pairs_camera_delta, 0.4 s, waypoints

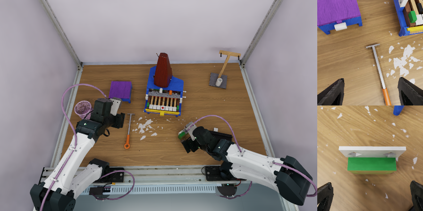R 159 168 955, -40 -9 91, 79 -54 30, 86. L -201 48 879, 18 -15 97, 96 23 -14, 60. Camera 968, -1 -50 -87

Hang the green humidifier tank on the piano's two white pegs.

R: position x=-18 y=-4 z=+36 rotation rx=-0.3 ry=+0.1 rz=+0.8 grip=+1 | L: position x=+0 y=+0 z=+0
